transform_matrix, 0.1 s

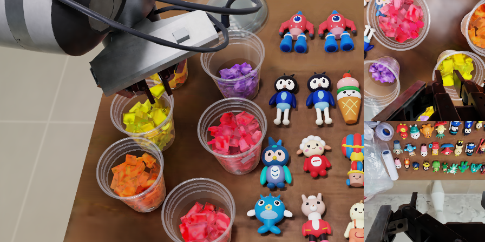R 346 -365 401, 48 -2 -88, 0 100 -2, 88. L 435 216 130, -1 0 -100, -54 84 0, 22. Camera 9 -16 754, 50 25 -83, 14 -97 -21
right matrix: -0.877 -0.001 0.481 0.346 -0.009 1.000 -0.016 -0.365 -0.481 -0.018 -0.876 0.401; gripper: 0.088
left matrix: -0.842 -0.539 -0.006 0.435 -0.539 0.842 -0.004 0.216 0.007 0.000 -1.000 0.130; gripper: 0.022

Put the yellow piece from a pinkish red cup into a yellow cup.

left matrix: -0.823 -0.567 0.004 0.438 -0.567 0.823 0.001 0.255 -0.004 -0.001 -1.000 0.120; gripper: 0.000
